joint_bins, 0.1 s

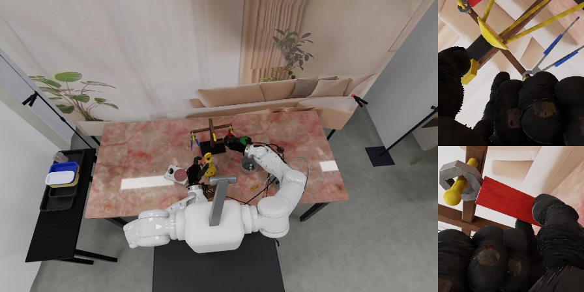R joints -42 -52 13 -57 -136 32 -31, 604 -129 164, 91 16 -38, 10 -98 -17, 15, tips 18 -129 196, 10 -161 195, 8 -122 129, 21 -120 123, 32 -118 111. L joints 81 -56 -23 -110 2 28 72, 404 39 233, 66 -75 5, 75 66 0, 39, tips -13 116 191, -12 170 193, -1 122 125, 9 123 120, 18 125 101. Camera -197 -17 1426, 50 -3 -86, -9 -100 -2

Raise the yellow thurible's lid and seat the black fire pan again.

128 127 128 130 128 129 128 0 128 128 128 128 128 128 128 128 128 128 128 128 128 128 128 128 128 128 128 128 128 128 112 128 128 128 128 128 128 128 128 128 128 128 128 128 128 128
